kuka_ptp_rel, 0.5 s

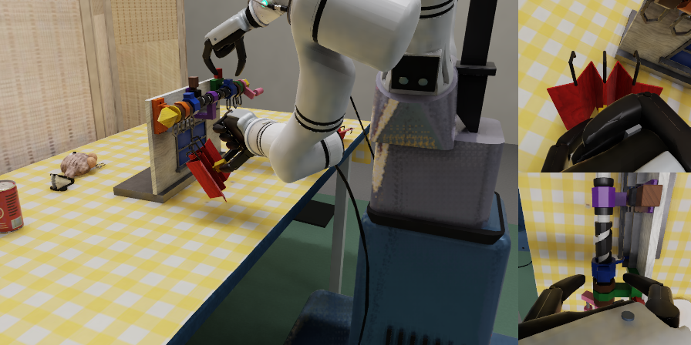R joints 101 -75 29 -109 44 89 294, 431 -67 238, 0 1 -100, 100 4 0, 43, tips -7 68 134, -6 132 141, -14 89 85, -32 88 81, -51 93 79. L joints -12 -86 -15 -94 121 48 69, 328 164 98, 56 4 -83, 35 -92 19, 14, tips 13 77 132, 15 115 138, 20 86 84, 37 87 77, 55 94 72. Camera -49 878 391, 36 -86 -35, -92 -39 0

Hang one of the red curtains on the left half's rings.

R: GRIP(49.7)
L: PTP_REL {A1 -5.32, A2 -3.45, A3 0.66, A4 10.12, A5 9.25, A6 3.95, A7 6.70}
L: GRIP(0.0)
